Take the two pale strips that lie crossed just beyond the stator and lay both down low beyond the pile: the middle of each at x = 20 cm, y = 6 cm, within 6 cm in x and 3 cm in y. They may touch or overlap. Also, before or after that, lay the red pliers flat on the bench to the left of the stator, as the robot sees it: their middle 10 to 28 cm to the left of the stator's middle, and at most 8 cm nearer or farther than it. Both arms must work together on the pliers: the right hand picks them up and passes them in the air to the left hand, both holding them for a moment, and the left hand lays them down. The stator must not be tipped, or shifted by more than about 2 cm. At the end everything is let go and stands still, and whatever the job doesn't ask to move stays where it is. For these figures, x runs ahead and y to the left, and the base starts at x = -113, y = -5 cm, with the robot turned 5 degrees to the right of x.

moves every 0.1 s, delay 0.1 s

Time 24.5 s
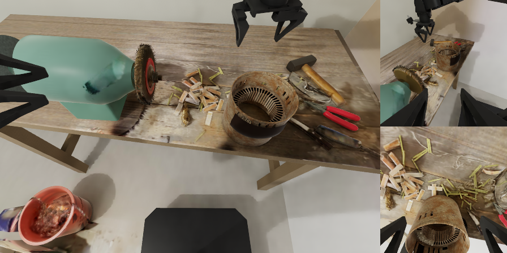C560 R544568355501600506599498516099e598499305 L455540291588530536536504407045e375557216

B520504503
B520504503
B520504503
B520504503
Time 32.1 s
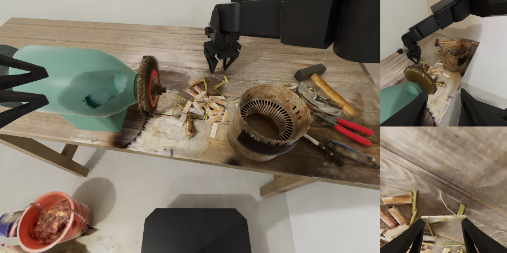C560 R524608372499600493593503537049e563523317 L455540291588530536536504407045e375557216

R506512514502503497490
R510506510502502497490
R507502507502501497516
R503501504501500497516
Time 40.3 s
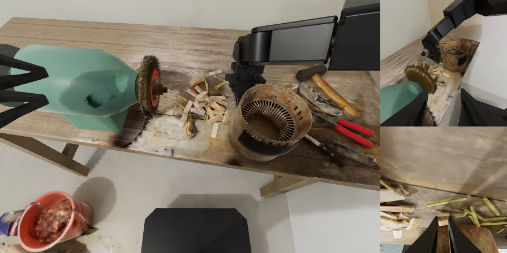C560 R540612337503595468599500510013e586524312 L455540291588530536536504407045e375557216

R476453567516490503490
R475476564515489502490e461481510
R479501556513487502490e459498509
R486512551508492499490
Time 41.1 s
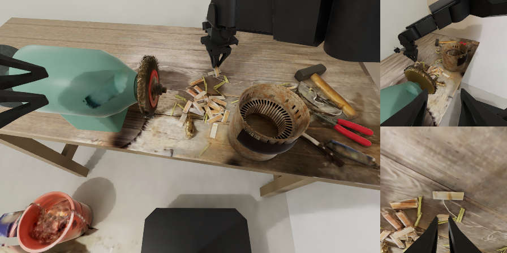C560 R523605375499600494593503537013e560522317 L455540291588530536536504407045e375557216

R508514507501503497490
R504514502
R500513501
R500512499500499499516
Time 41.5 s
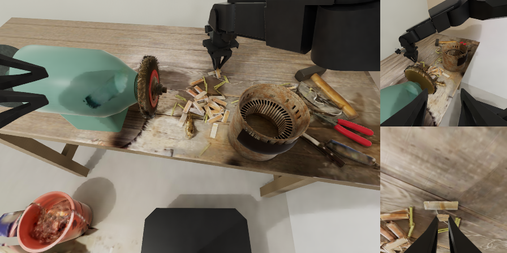C560 R525609377500600495594502534013e557526317 L455540291588530536536504407045e375557216

R501512498500499499516
R501509496499499498513
R502501500
R501497503
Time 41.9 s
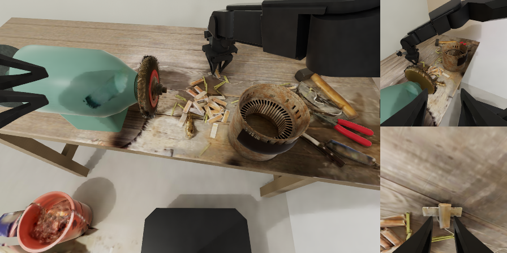C560 R525613376500600494594502535027e556528317 L455540291588530536536504407045e375557216

R501497503
R501497503
R500498501
hold
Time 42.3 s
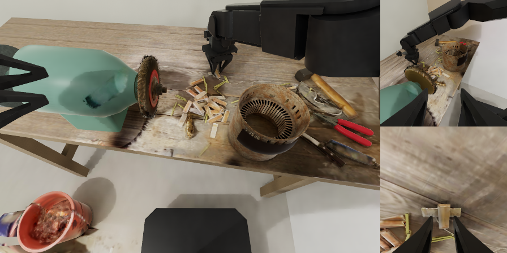C560 R525613376501600494594501535027e556528317 L455540291588530536536504407045e375557216

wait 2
R502487499
R504476498501499501500
R518473492503495503507
R536478486504494504507
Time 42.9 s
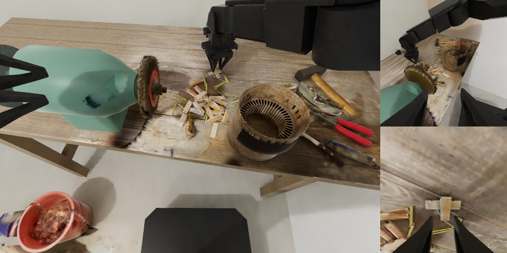C560 R525608376501600496593500537028e561524317 L455540291588530536536504407045e375557216

R550484474503492504500
R551483468504490504500
R550482464504489504500
R550483462503489505500
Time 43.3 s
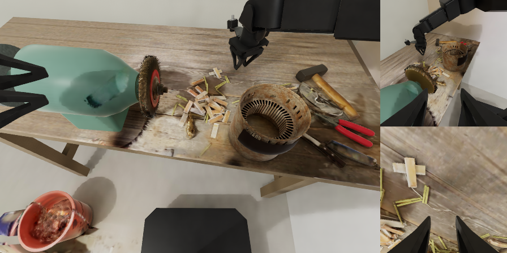C560 R546601369497600504589501545033e587515311 L455540291588530536536504407045e375557216

R550487460503490505500
R551490460504491504500
R550493458504491504500
R549495457504492505500e556499449
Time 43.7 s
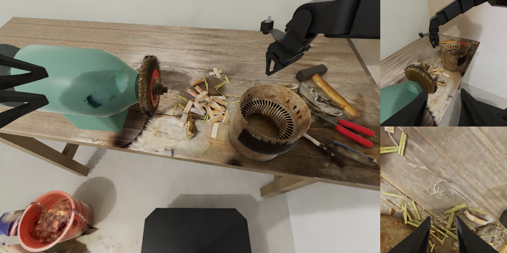C560 R568596356491599511582501557033e613509297 L455540291588530536536504407045e375557216

R548498455504492505500e553503445
R546498454504493506500
R541501451503493505500
R541502450504493505500
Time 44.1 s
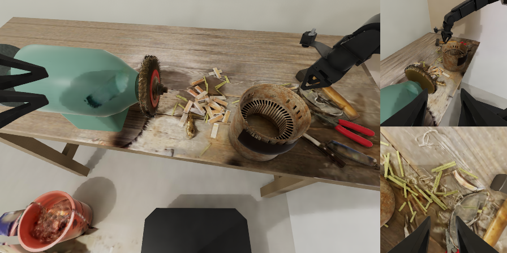C560 R588595340484597517574500567033e632509276 L455540291588530536536504407045e375557216

R542502449503494505500
R544503449503495504500
R545504454504496503500
R545505456503497504500
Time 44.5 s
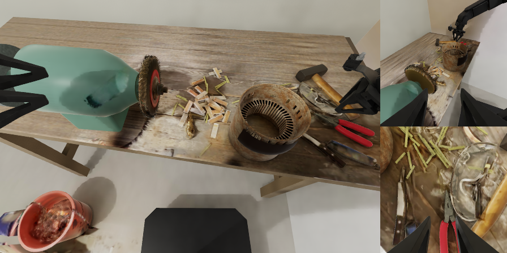C560 R606597321477595520566500575033e643509253 L455540291588530536536504407045e375557216

R539510467502498503500
R536517478
R524515486
R515512487
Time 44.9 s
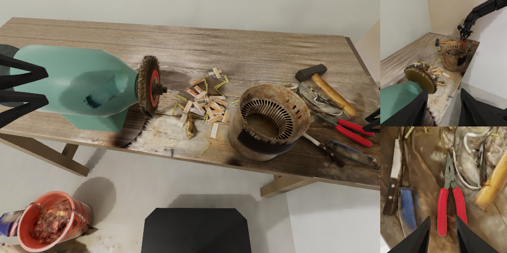C560 R619600310473594523562499578033e646510240 L455540291588530536536504407045e374557216

R509505493
R506503494
R504502495
R503502495
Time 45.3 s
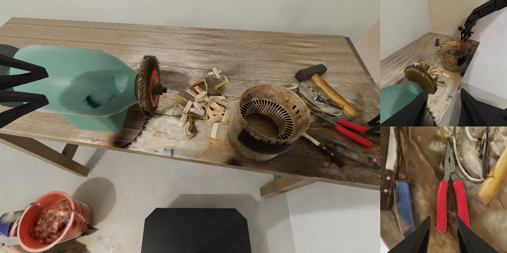C560 R621602309474594523562499578033e647510240 L455540291588530536536504407045e374557216

R503502495
R503501497
hold
hold
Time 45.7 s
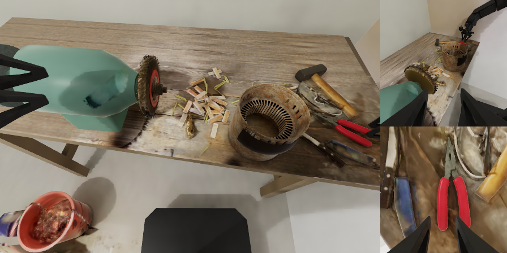C560 R622603308474594522563499578033e647510239 L455540291588530536536504407045e374557216

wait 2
R502512497500499501500
R503524494
R504528493
R498521499
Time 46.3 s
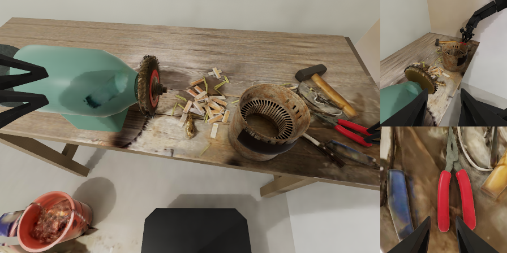C560 R624609305472593523563500577033e646511240 L455540291588530536536504407045e374557216

R496512505
R497507503
R499504502500499499467e500506501
R498502503500499499467e500505500
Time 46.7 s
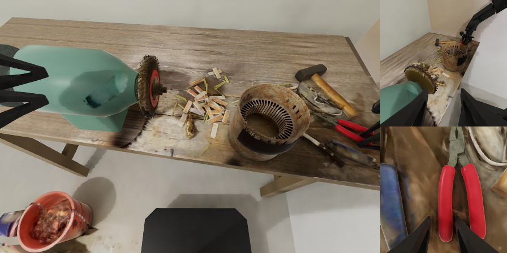C560 R624614305473594522563500577026e646512244 L455540291588530536536504407045e374557216

R496499503500499501482
R496499503501499501482
R496491504501499501482
R495484503
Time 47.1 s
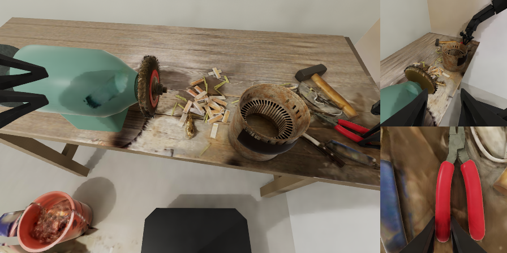C560 R624614305474594521563500578019e646513243 L455540291588530536536504407045e374557216

R495468504
R495453506503500502490
R495462512505500502490
R493482511505500502490
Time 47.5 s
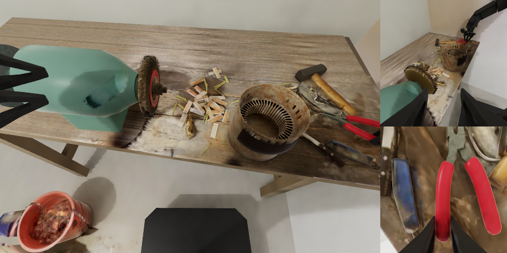C560 R626605303475595519563501578019e647511238 L455540291588530536536504407045e374557216

R492494506
R491494505
R493494505
R493494504
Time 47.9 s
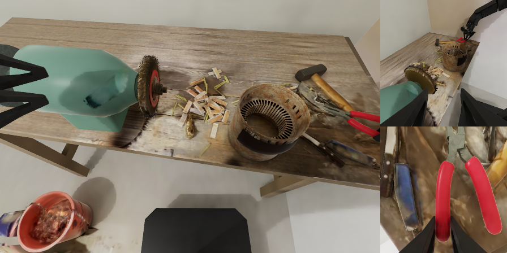C560 R625603304474595520563500578019e647511236 L455540291588530536536504407045e374557216

R495495504
R496495505
R498496504
R499497503
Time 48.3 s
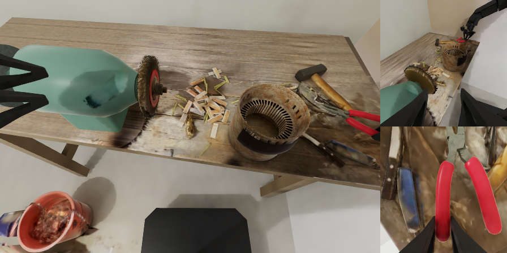C560 R624603304473594521563500578019e647510236 L455540291588530536536504407045e374557216

R499499501
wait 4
R496493501 L505502501
R491486502 L511503502499500501500
R480467504 L526506502
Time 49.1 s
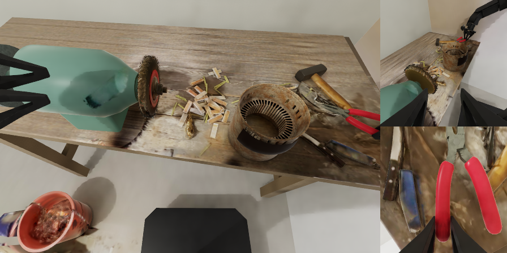C560 R623601305473594521563501578019e647510235 L456540292588530537537503407045e374557217

R472454504501499500490 L538508501500502502500
R466448505502497501490 L544508498499504502500
R464451504502497501490 L545508498499504502500
R461456504502496500490 L545508498500504501500
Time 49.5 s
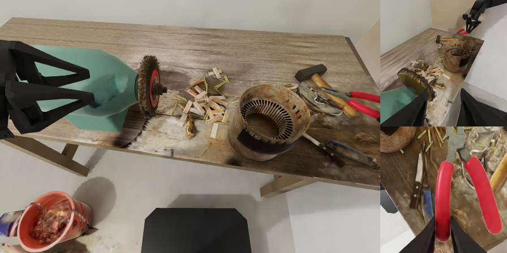C560 R612584307473594520562501578019e647509232 L468545296586535538539502408045e375559229

R456459504502495500490 L546507498500504500500
R448470506501490500490 L545507498499504499500
R440479507501485500490 L545505498500504499500
R444488504500480499490 L544506499499503500500
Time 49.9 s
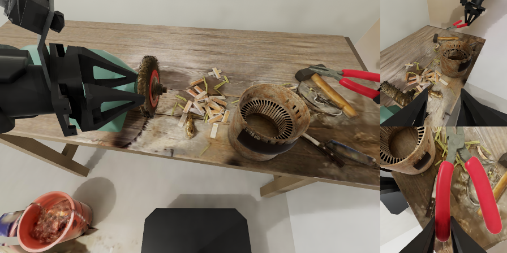C560 R594569310472594519557501583019e647508236 L483549298585538537539502408045e383569246

R450489501500475499490 L545505498499504499500
R460492502500475498490 L544505499500504499500
R466494503501476498490 L543507500499503500500
R472496504500477498490 L543507503498502500500e548524530
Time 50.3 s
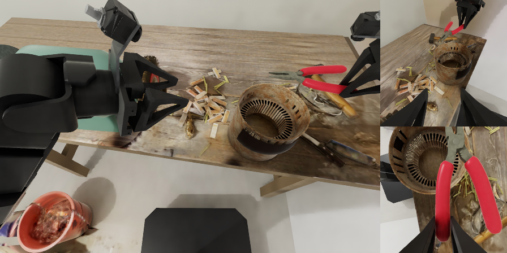C560 R574566310468595507524500597019e643506253 L499553299584540536538502408045e398580260

R476497506500477498490 L543508505497502500500e548521527
R477497508501478499490 L543510507497502500500
R477498507501478499490 L541511508497502501500
R483499508501482498490 L535510507497501501500
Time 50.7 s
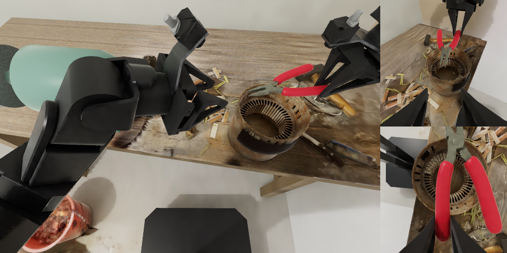C560 R562564309469595495487501599019e636504268 L515556301584541534537501407045e415588270

R487500509501487498490 L530508506
R494500508501492498490 L520505503498500501500
R497501507501496499490 L514503503e510497511
R501501506 L508500502e503495509
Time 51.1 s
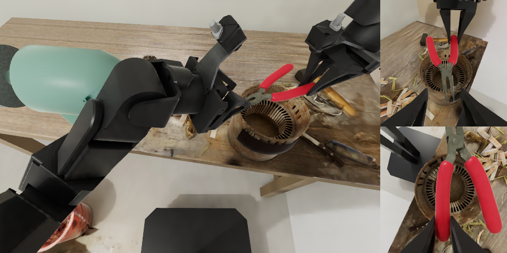C560 R556564309471595489468501595019e631503277 L524559302584543533537499407045e425590274

R503501506 L504501502
R503502505 L502502502
R503502505 L502502502
R503502505 L502502502
R504502505 L502502502
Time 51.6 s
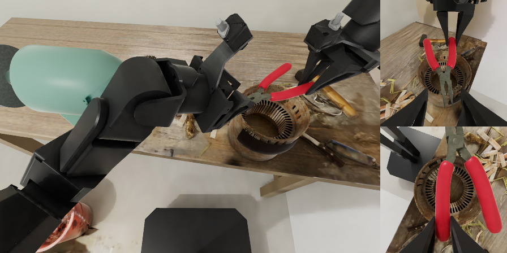C560 R556564310471595489467501594019e631503277 L525559303584543533536499407045e425589276

R502501503
R501501501
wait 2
L507502503500500501500
L512505506
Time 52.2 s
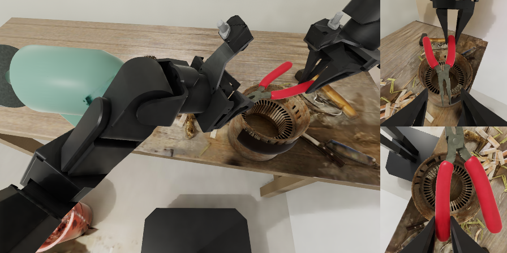C560 R556564310472595490467500595019e631503277 L525560303583544533537500407045e426589276

L516505505500501501500
L514504504
L511502502
L508501501
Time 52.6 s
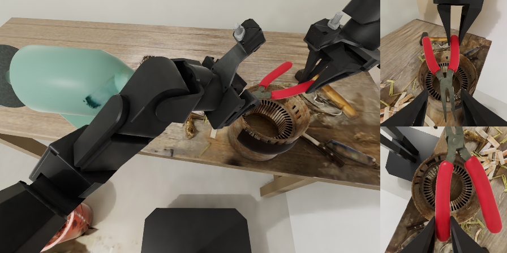C560 R556564311472595490467500595019e631503277 L530562306582546534538500407045e429589278

L507501501e503497506
L508501501e503496506
L507502501
L506503501
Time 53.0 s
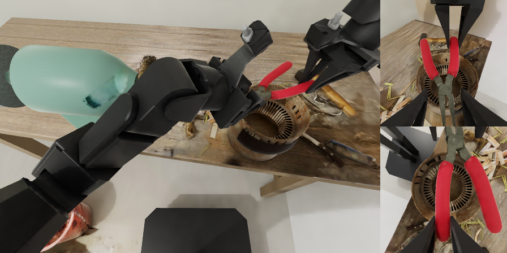C560 R556564311472595490467500595019e631503277 L532563306583545533537501407045e430588280

L506501500499500500460
L505500499499501500460
L504498499500501499471
L501498501500500499482
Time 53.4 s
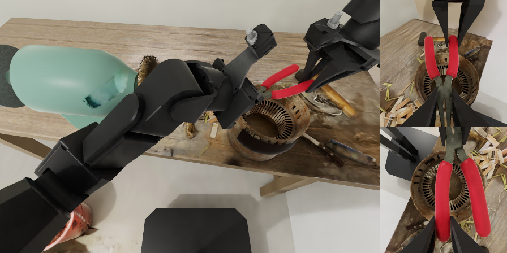C560 R557564311472596490468500595019e631503277 L534564307582546533537501407019e431588280

L501498501500500499483
L501498501500500499483
L501498501
L501498501
L501498500
L501498500
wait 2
R500499499500499500516 L501498500
R500499500500499500516 L501498500
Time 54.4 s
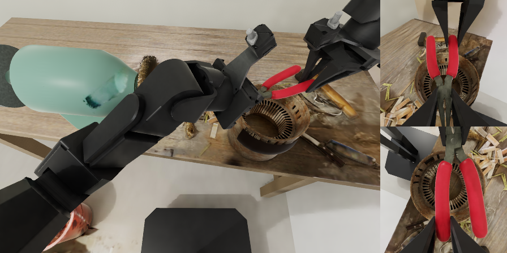C560 R557564311472596491468500595019e631503277 L534564307583546533536501407018e431588280

R501490500500500500514
R504482502 L499498499
R513474504 L496498500500497499490
R523476504 L493498500501493498490
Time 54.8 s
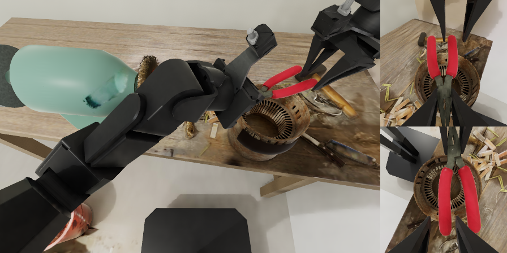C560 R557559310471595490466500594033e631501276 L534564307582546534538500407018e431589279

R531485505 L487499498503487497490
R533492504500504499500 L484499493503484495490
R524497501499503500500 L484501487502484495490
R516498503 L485502488502483495490
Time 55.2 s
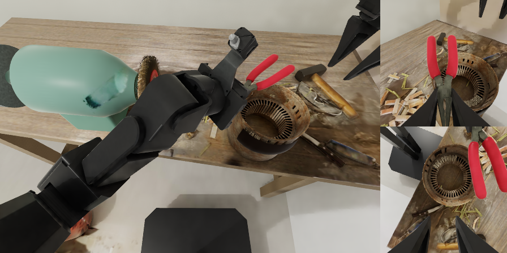C560 R566553310472595490465500594033e633497271 L527566312572542555560503420018e432594272

R509499502 L487504485501484495490
R506500503 L486506486500483496490
R505499502e499493498 L486509486498483497490
R505500502e499492498 L486510487498483497490
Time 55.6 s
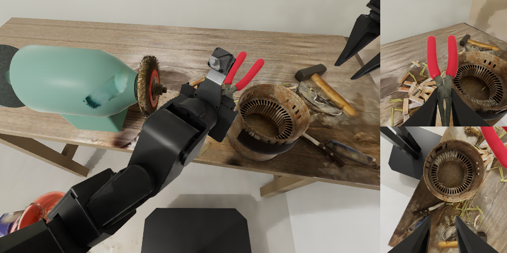C560 R568553310471595489466500594033e634497269 L518569311553538576581502442018e437602258

R507500504501501497500 L486514484497483497490
R505501503 L486520483496482498490
R502500502 L488532477494483499490
L489542473492483501490
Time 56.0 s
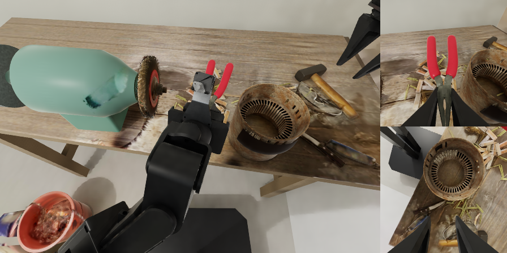C560 R569553311472595490467500594033e634496268 L510574308529537588595498469018e445608240

L488551471490483502490e513503434
L490550474491484501490
L484548484493482502490
L479547492494481502490
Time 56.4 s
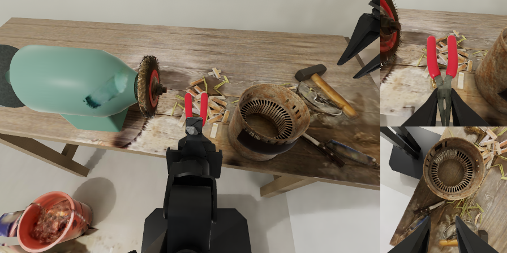C560 R569553311472595490467500594033e634495268 L503592298505546589600496497018e450609217

L474542500497481502490
L473538502497482502490
L479529502497488502490
L487518501498493501490
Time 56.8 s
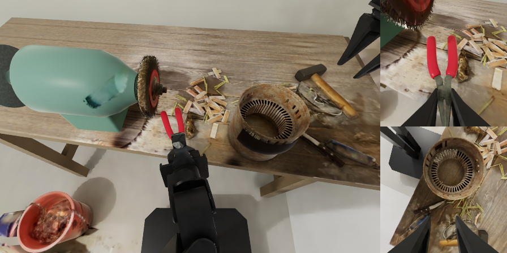C560 R569553311472596490467500594033e634495268 L492606299480548586597498524018e453609210

L493512500499497500490e492501507
L496511500e489501509
L501507501
L500505500501502503490
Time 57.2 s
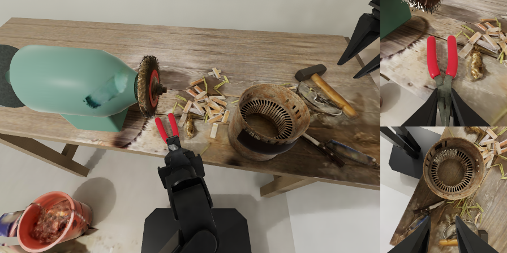C560 R569553311472596490467500594033e634495268 L489611299475550583595497530018e453609211

L500504499
L500503499
hold
hold
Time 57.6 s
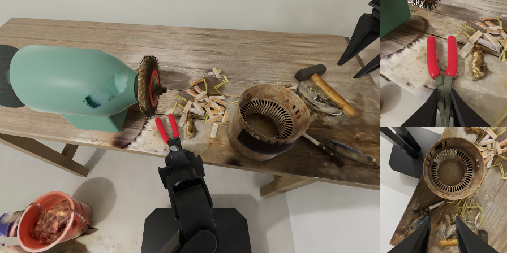C560 R569553311472596490467500594033e634495268 L489612299475549583595498530018e452609212

hold
L500503499
L500505500
L500503500500501500517
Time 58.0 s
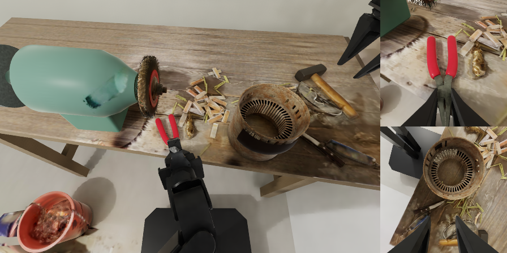C560 R569553311472596490467500594033e634495268 L489613299475549584596498529018e451609212

L500502500499501500517
L500501500499501501515
hold
L499493499e497500504
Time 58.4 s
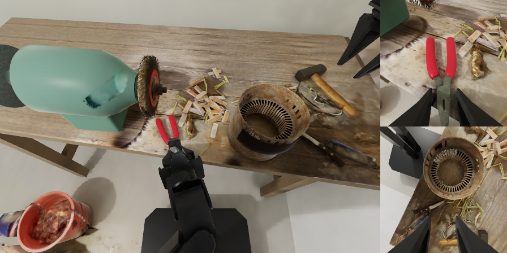C560 R569553311472596490467500594033e634495268 L490613299476548584596497529033e451609212

L499485499e500500503
L506470498503505500500
L511457495506509499500
L509463494505507498500
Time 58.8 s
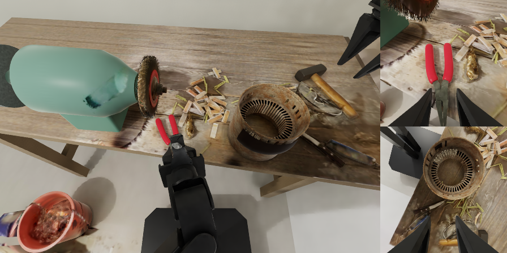C560 R569553311472596490467500594033e634495268 L491606299478547586597501524033e451609213

L504476494503504498500
L501490495
L500495495
L499498496
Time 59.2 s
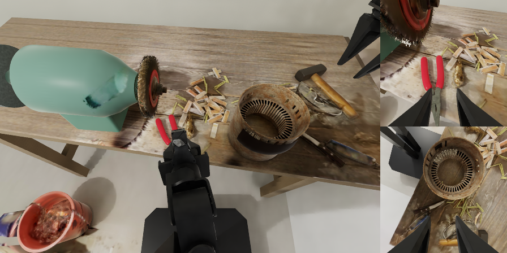C560 R569553311472596490467500594033e634495268 L493598299484544589598498519033e451609213

L499498496
L499498496
L499498496
L499499497
L499500498
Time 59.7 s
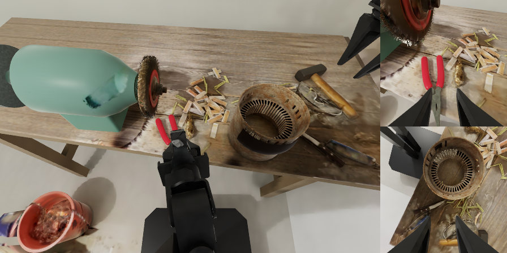C560 R569553311472596490467500594033e634495268 L493598298484544588598498519033e451609213

hold
hold
hold
hold
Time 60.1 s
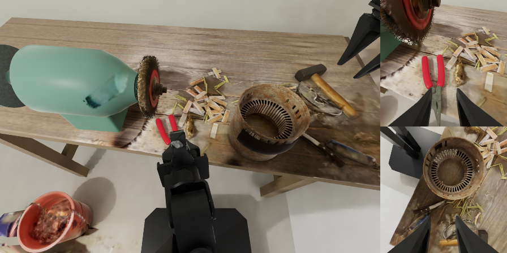C560 R569553311472596490467500594033e634495268 L493598298484544588598498519033e451609213

hold
hold
hold
hold
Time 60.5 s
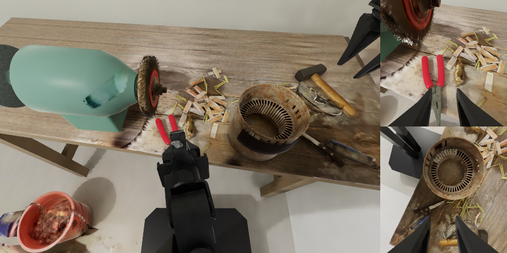C560 R569553311472596490467500594033e634495268 L493598298484544588598498519033e451609213

hold
hold
hold
hold
